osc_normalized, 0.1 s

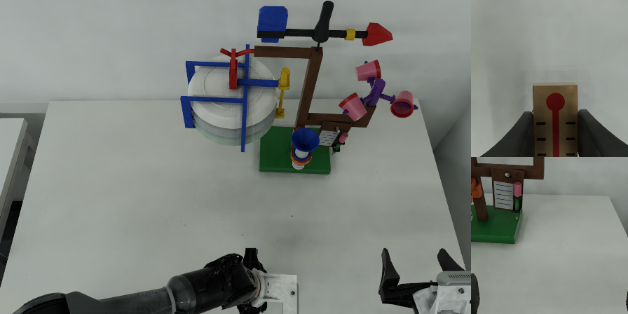R 190 -296 212, 94 -2 -34, -1 -100 2, 87. L 169 -38 66, 14 -23 -96, -99 5 -15, 23. Camera -12 5 912, 50 0 -87, 0 -100 0

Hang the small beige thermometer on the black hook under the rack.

[0.000, 0.000, 0.000, 0.000, 0.000, 0.000, -1.00, 0.077, 0.018, 0.005, 0.048, -0.073, -0.063, 0.72]
